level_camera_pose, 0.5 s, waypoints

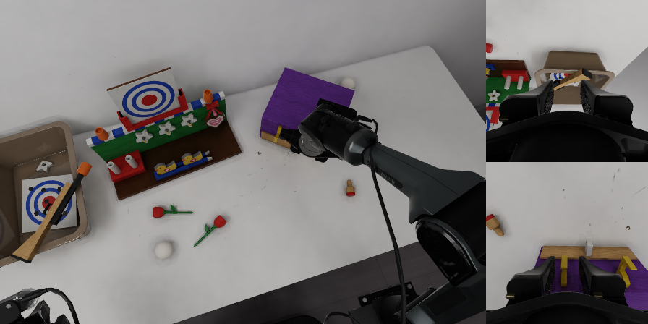R 157 674 315, 10 97 24, -93 0 38, 32. L -343 558 -34, -31 78 55, -89 -3 -46, 32. Camera 767, 0 92 39, 100 0 0
R539668329510597524407500538032 L414640242469578555411497454032

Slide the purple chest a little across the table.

R540673330510597523408501539032 L414639242469578555411497454032
